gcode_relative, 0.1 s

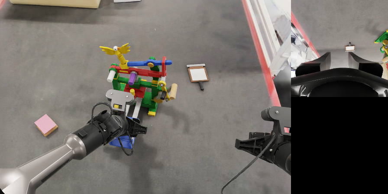R 278 -314 231, 61 -1 -79, 4 100 1, 33. L 380 48 105, 49 -11 -87, 22 98 0, 60. Camera 22 -23 795, 56 0 -83, 1 -100 0

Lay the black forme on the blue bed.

T1 G91 G1 X0.0 Y0.0 Z0.0 A0.0 B0.0 C0.0 S33.7
T2 G91 G1 X-0.3 Y-0.3 Z-2.0 A0.0 B0.0 C0.0 S18.6
